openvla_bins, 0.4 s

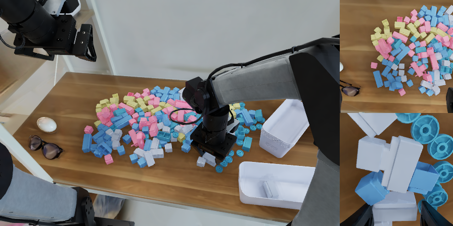R 116 121 609, 7 70 71, 80 39 -46, 47. L -216 -126 471, 12 25 96, 99 7 -14, 98. Camera 559, -6 -68 -73

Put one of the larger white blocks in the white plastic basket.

128 128 129 128 128 128 129 128 128 128 128 128 128 255
